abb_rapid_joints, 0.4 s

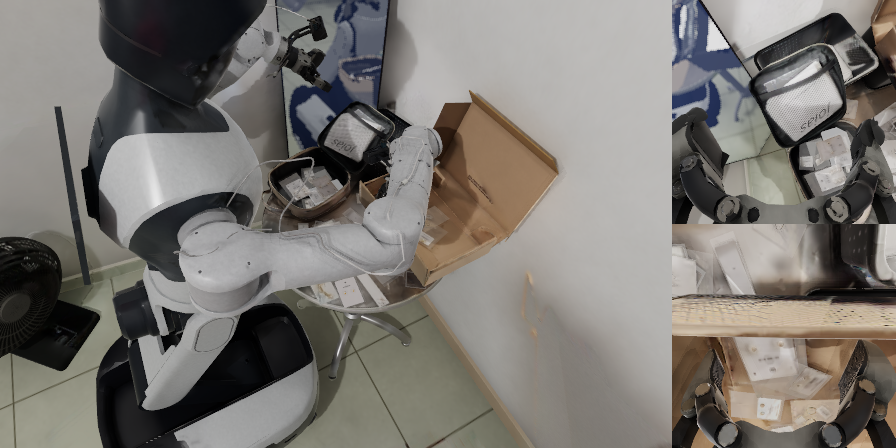R joints 2 -79 -11 -60 -13 -41 59, 492 3 125, 0 26 -97, 100 6 1, 115. L joints 81 -51 -111 -125 36 -3 -75, 456 348 320, 79 -21 -58, -26 -97 1, 120. Camera 13 -621 1032, 26 54 -80, 90 -44 0
T_ROB_R: MoveAbsJ [2.2,-78.9,-10.8,-60.2,-12.8,-41.3,59.3], vmax, fine, tool0;
T_ROB_R: g_MoveTo 115.0;
T_ROB_L: MoveAbsJ [81.1,-51.0,-111.5,-125.4,35.6,-3.3,-74.7], vmax, fine, tool0;
T_ROB_L: g_MoveTo 120.2;

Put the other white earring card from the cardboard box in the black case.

T_ROB_R: MoveAbsJ [2.3,-79.4,-10.7,-60.6,-12.9,-40.5,59.3], vmax, fine, tool0;
T_ROB_R: g_MoveTo 116.0;
